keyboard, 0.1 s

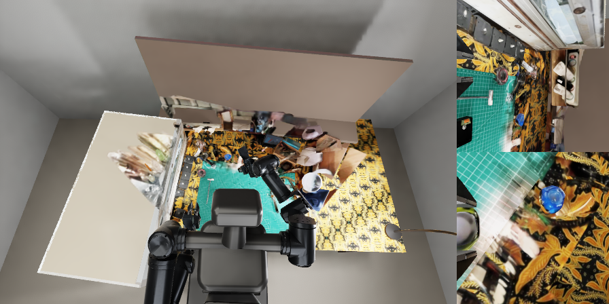R 113 1347 500, -15 92 35, 90 -2 44, 49. L -171 1263 249, 3 37 93, 100 0 -3, 20. Camera 1405, 1 91 41, 100 -1 0

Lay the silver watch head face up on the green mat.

R> d1 f2 s5 e1 x42
